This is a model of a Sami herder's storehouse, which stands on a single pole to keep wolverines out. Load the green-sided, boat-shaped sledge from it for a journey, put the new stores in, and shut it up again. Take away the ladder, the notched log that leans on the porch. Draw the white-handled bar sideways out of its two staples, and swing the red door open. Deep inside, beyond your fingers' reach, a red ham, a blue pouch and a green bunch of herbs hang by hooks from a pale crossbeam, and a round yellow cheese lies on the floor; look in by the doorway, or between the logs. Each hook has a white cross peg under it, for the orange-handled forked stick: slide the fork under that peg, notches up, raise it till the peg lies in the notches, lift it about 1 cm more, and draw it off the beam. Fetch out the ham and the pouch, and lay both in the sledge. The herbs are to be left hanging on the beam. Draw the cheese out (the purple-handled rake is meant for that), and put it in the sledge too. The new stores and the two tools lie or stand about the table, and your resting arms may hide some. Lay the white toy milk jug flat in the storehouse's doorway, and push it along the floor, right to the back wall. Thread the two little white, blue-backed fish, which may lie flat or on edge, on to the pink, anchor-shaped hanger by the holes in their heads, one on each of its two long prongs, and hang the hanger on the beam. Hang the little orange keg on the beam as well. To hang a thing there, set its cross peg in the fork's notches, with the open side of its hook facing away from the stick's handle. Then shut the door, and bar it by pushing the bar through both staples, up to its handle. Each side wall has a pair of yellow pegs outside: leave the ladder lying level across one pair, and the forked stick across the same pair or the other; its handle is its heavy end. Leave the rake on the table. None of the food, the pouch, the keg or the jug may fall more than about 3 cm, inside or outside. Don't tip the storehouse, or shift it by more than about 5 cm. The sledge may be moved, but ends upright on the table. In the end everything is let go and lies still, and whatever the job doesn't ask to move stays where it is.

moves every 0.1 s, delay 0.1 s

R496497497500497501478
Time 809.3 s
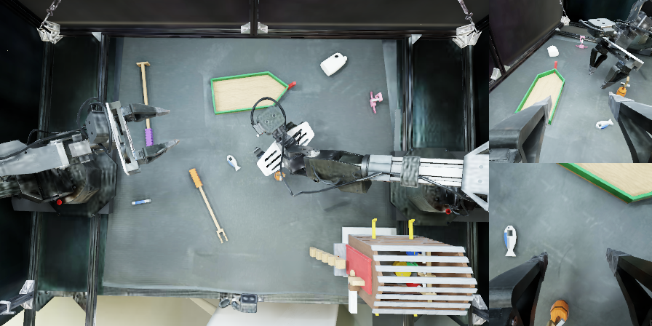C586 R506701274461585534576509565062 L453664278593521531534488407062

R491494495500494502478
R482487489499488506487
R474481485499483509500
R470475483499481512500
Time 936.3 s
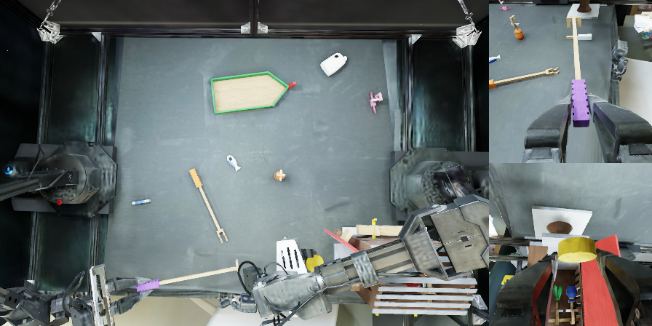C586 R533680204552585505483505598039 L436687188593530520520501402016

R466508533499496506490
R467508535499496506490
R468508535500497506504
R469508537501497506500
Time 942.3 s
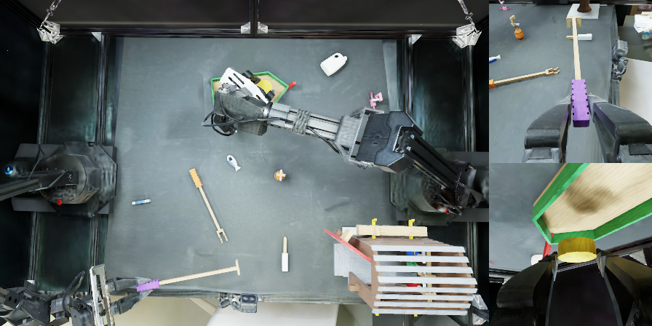C586 R506702313542583538430503571039 L436687188593530520520501402016

R501501505
R501501505501501500504
R501500505
R501504505500501500490
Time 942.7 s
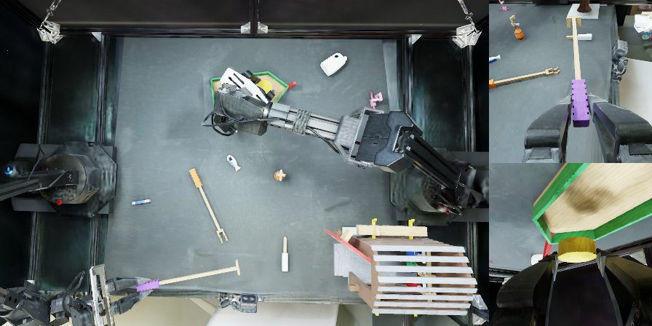C586 R506702313542583538430503571039 L436687188593530520520501402016

R501506505
R501513505
R502517505500501500504
R503516505
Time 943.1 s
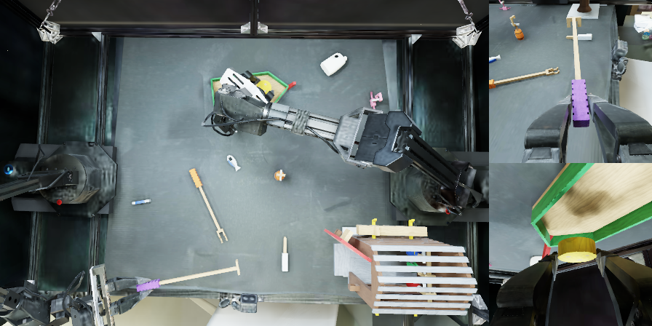C586 R505704313541583538429503571039 L436687188593530520520501402016

R503515505500502500490
R503514505
R504514505500502500504
R504512505
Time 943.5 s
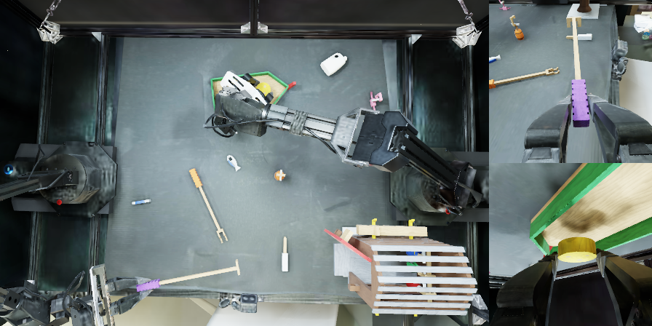C586 R505707313541583538429503571039 L436687188593530520520501402016

R504510505500502500490
R504510505
R504511505500502500504
R505510506
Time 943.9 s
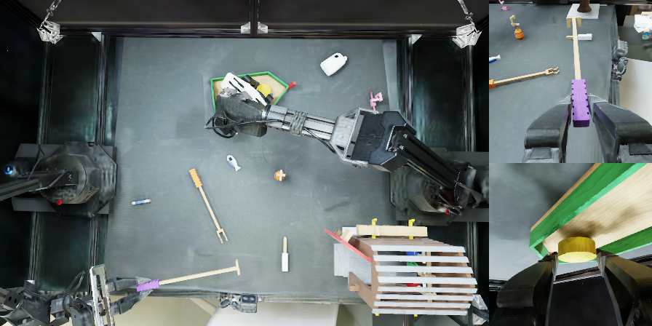C586 R505710313541583537429503571039 L436687188593530520520501402016

R504507506501502499490
R504505505
R504504505500502499504
R503503505
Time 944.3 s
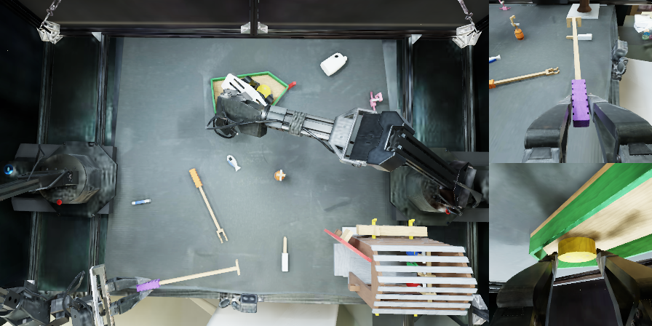C586 R505712313541583537429503570039 L436687188593530520520501402016

R503503505501502500490
R503502505
R502502506501502500504
R503501505
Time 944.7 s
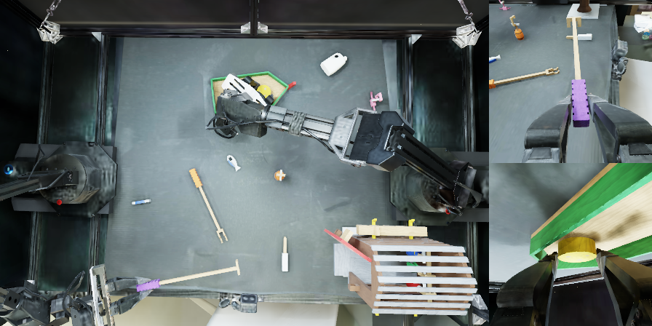C586 R505712313541583537429503571039 L436687188593530520520501402016

R503501505500502500490
R502502506
R502501506
R502501506501502500504
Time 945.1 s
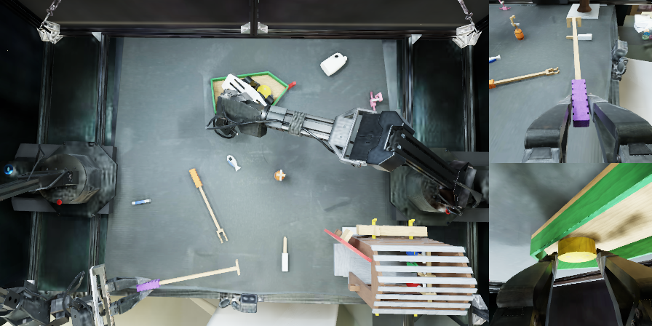C586 R506712313541583537429504571039 L436687188593530520520501402016

R502501505
R502501506501501500490
R502501506
R502501505501501500504
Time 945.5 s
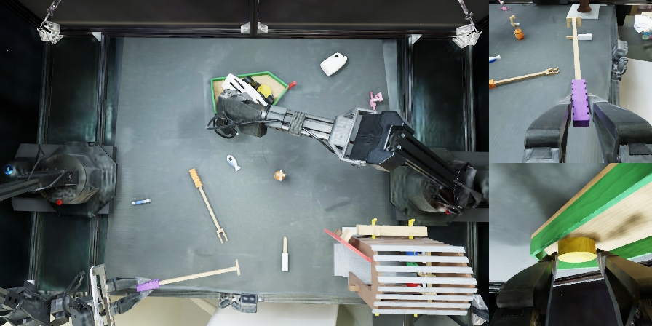C586 R506712313541583537430504571039 L436687188593530520520501402016

R502501505
R502501505501502500490
R502501505
R502502505500501500504
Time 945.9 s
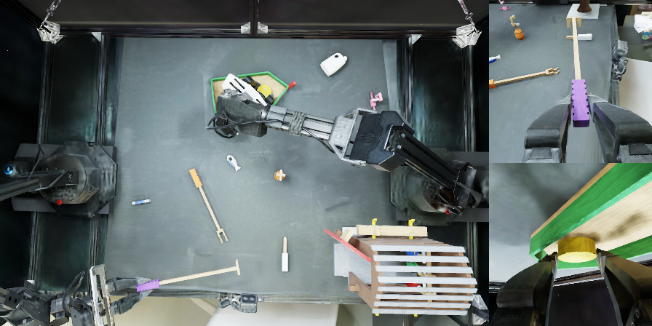C586 R506712313541583537429503571039 L436687188593530520520501402016

R502501506
R502502505501502500490
R502501505
R502502505
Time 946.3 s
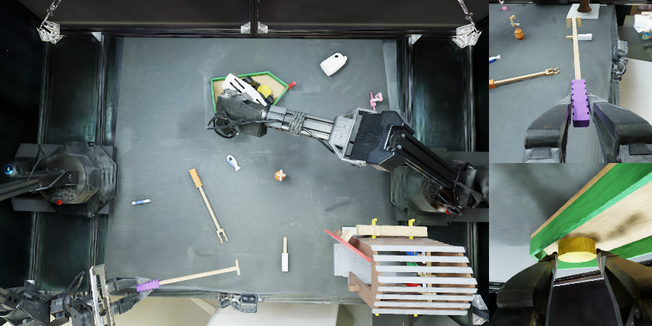C586 R506712313541583537430503571039 L436687188593530520520501402016

R502502505500501500504
R502502505500501500514
R501500505501501500513
R502501505501502500509
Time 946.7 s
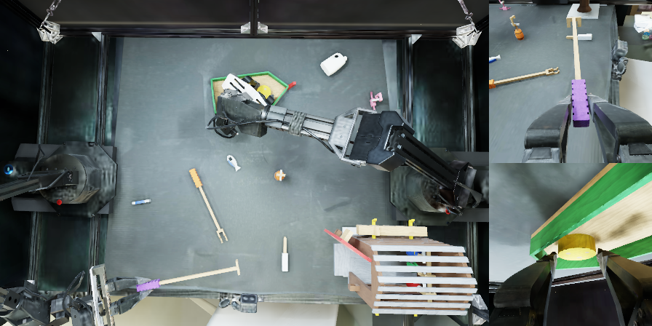C586 R506712313541583537430503571046 L436687188593530520520501402016

R502502505
R502502506
R502502505
R502501505
R502502505
R501497504
R500492503
R498480501
R495470500
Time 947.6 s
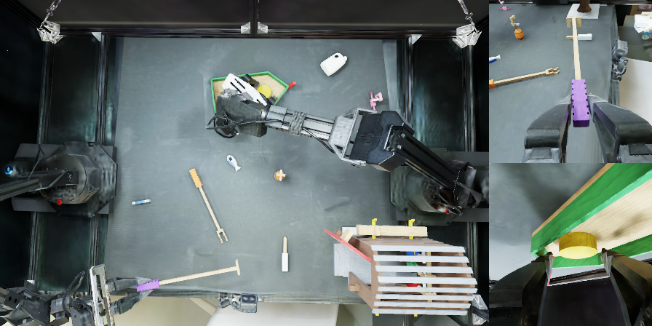C586 R506712313542583537430504571051 L436687188593530520520501402016

R503462503
R510457506502502501500
R523462511502504501500
R533472515502505500500
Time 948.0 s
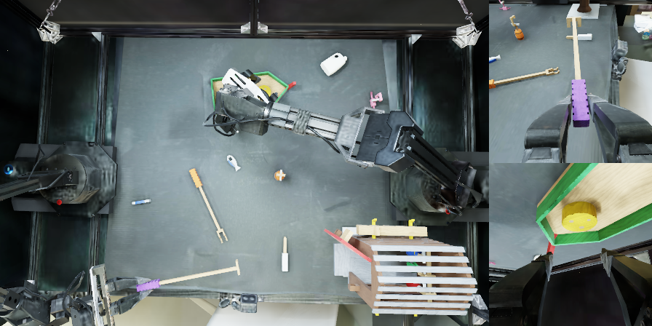C586 R508702313543582537431504572051 L436687188593530520520501402016

R539477521503506499500
R541483523503506500500
R542488522503506500500
R541491520503506500500
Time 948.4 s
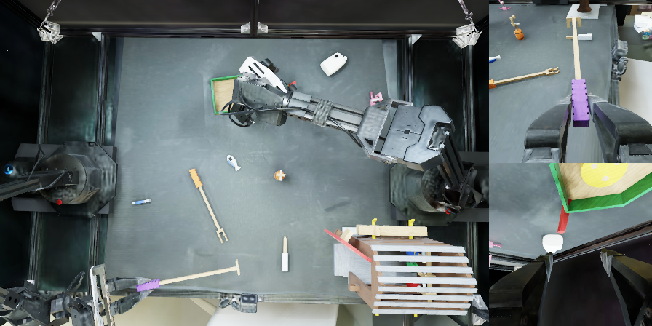C586 R520696317547581536434505575051 L436687188593530520520501402016

R541497520504506499500
R540502520504506499500
R537505518503505499500
R527502514502504500500
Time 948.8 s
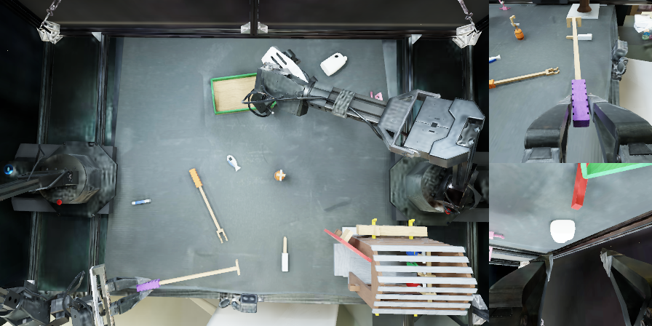C586 R534696323551579535439504579051 L436687188593530520520501402016

R523503512502504500500
R520504511502504500500
R518505510502503500500
R517504510502503500500
